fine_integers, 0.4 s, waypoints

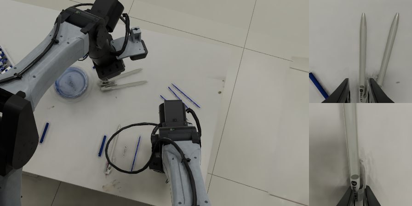R 242 -123 17, -4 -2 -100, 2 -100 2, 12. L 455 78 54, 12 -14 -98, -82 -57 -1, 22. Camera 134 -104 812, 31 7 -95, 22 -97 0
24178,-12347,1685,31231,325,-634,1228,45457,7787,5380,27046,-14257,2605,2161

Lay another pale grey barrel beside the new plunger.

24878,-12495,2471,31357,43,-162,718,45448,7423,5187,26621,-14583,2539,2242
